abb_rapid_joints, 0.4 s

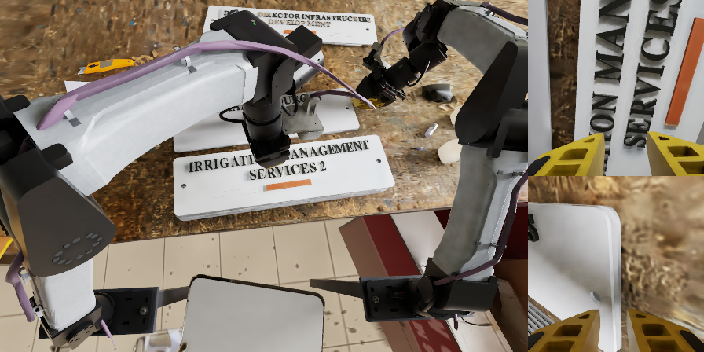R joints -7 145 123 -79 -34 -16, 454 -269 25, -9 58 -81, 9 -81 -59, 18. L joints -48 125 114 -76 5 25, 279 -24 106, -3 -11 -99, -96 -28 6, 28. Camera 54 4 554, 36 -3 -93, -4 -100 2
T_ROB_R: MoveAbsJ [-6.6,144.5,122.7,-78.7,-34.5,-16.4], vmax, fine, tool0;
T_ROB_R: g_MoveTo 17.5;
T_ROB_L: MoveAbsJ [-48.2,124.7,113.9,-75.8,5.3,25.5], vmax, fine, tool0;
T_ROB_L: g_MoveTo 27.6;

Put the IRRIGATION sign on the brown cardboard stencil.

T_ROB_R: g_MoveTo 18.3;
T_ROB_L: MoveAbsJ [-52.2,130.5,120.5,-80.2,0.5,30.4], vmax, fine, tool0;
T_ROB_L: g_MoveTo 27.8;
